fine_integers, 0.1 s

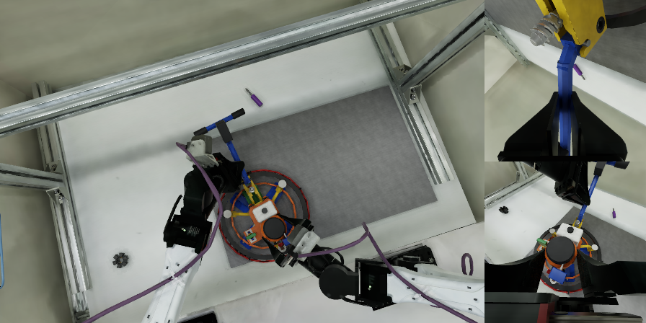R 201 -3 148, 79 56 -26, 58 -81 2, 63. L 380 40 145, 66 -58 -48, 24 77 -59, 14. Camera 233 70 956, 18 -5 -98, -28 -96 0
20150,-308,14771,-21247,-6996,-16445,6314,38030,4014,14461,-186,22014,-8666,1358

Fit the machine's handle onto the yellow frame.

20146,-313,14759,-21259,-6994,-16451,8556,38031,4016,14448,-169,22019,-8660,0
